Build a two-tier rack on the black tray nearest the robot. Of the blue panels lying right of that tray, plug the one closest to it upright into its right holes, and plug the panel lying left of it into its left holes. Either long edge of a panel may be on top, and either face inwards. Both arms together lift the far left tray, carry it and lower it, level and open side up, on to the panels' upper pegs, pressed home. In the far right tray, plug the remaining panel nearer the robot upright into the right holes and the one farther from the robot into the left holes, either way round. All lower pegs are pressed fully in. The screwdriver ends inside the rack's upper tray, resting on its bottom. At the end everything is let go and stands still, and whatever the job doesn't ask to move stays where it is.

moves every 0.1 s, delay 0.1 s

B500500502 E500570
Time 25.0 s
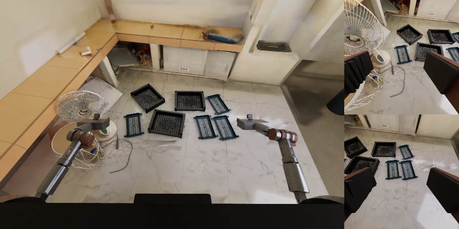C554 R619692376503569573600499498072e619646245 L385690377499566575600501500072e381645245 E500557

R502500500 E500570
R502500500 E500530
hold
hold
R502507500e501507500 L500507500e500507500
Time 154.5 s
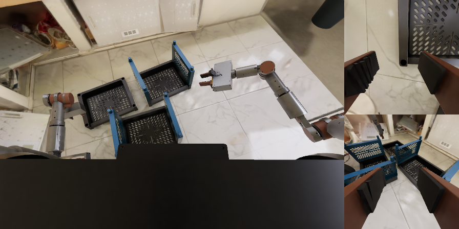C568 R536652362415551515517500599044e635625284 L347703330478597513590515541055e390639249 E500568

R500482500e500482500 L500481500e500482500
R500482500e500482500 L500482500e500482500
R500482500e500482500 L500482500e500482500
R500482500e500482500 L500482500e500482500
R500481500e500481500 L500482500e500481500
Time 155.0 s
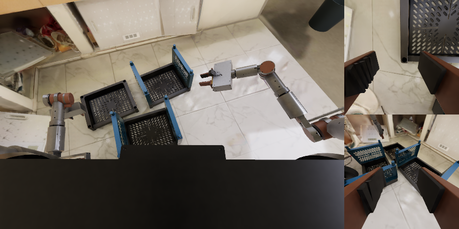C568 R536653365415551515517500599044e635626287 L347704332478597513590515541055e390639251 E500568

R500481500e500481500 L500481500e500481500
R500481500e500482500 L500481500e500482500
R500482500e500482500 L500482500e500482500
R500482500e500482500 L500482500e500482500
R500482500e500481500 L500481500e500481500
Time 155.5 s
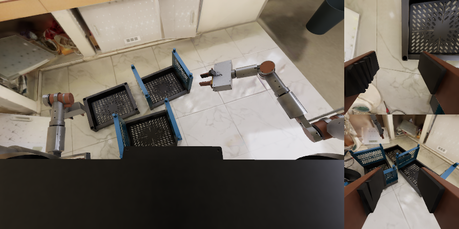C568 R536655361415551515518500598044e634628283 L347706330478597513590515541055e389641248 E500568

R500482500e500481500 L500482500e500481500
R500482500e500482500 L500482500e500482500
R500482500e500482500 L500482500e500482500
R500482500e500482500 L499481500e500482500
R500481500e500482500 L500481500e500482500
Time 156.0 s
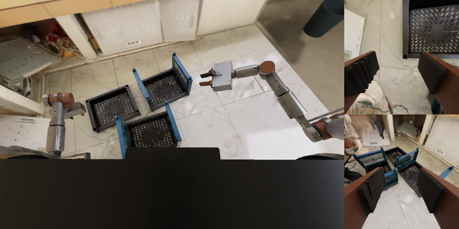C568 R537654361415551515517500599044e636627283 L348704329478597513590515541055e391640248 E500568

R500482500e500482500 L500482500e500482500
R500485500e500484500 L500485500e500484500
R500491500e500491500 L500491500e500491500
R500496500e500497500 L500496500e500497500
Re500499500 Le500499500
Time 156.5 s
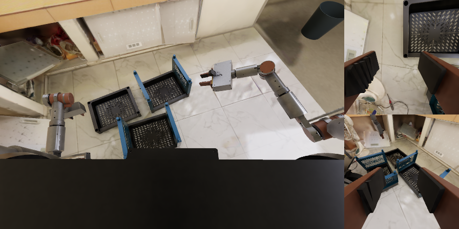C568 R541654365415551515518500598044e639627286 L351704334478597513590515540055e393640253 E500568

Re500499500 Le500499500
Re500499500 Le500499500
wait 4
L499500505e500499504
L495501517502502500500e501499512
L491501533505505501500e503498522
L487501548507507501500e504496532
L486500560509509501500e504493543
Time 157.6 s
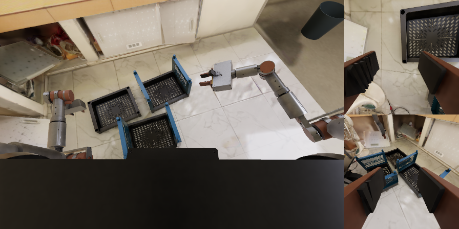C568 R541654365415551516518500598044e639627286 L348705347479596520593514534055e395638262 E500568

L485497571510510502500e505489550
L487494578512510502500e506484556
L491489584514511502500e507478560
L498485587514511502500e507472561
L506479589515511501500e506467561
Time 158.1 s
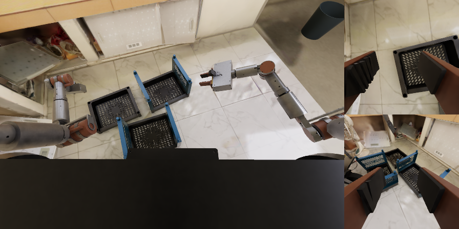C568 R541654365415551516518500598044e639627286 L343702388482587546598512517055e398629289 E500568

L513472589516512501500e506462559
L521466586517511502500e506458555
L529459584517510502500e506456549
L535454577516509501500e505456543
L537450570515507501500e504457537
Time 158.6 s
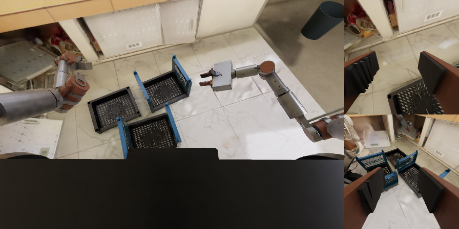C568 R541654365415551516518500598044e639627286 L355685432490568572599514500055e401610315 E500568

L537451559514506501500e504461530
L533456547512505501500e503467523
L525465534508503500500e501475516
L515478520505502500500e500485509
L505490508e500494503
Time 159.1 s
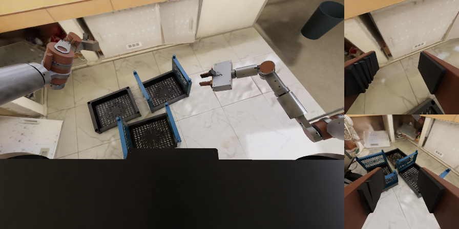C568 R541654365415551516518500598044e639627286 L370665454495553584598517495055e402595327 E500568

L501498501
hold
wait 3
L503500501e500498501
L513502503501501499500e500497501
L526505506502502497500e500497502
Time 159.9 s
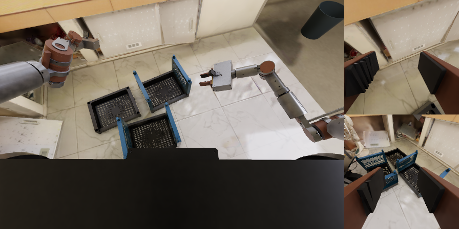C568 R541654365415551516518500598044e639627286 L372665455496553585599516494055e402594328 E500568

L538508507503502495500e499496502
L548512504503502494500e500495503
L555514501502502493500e501493503
L559517496501501491500e499493504
L561521488500500492500e499493504
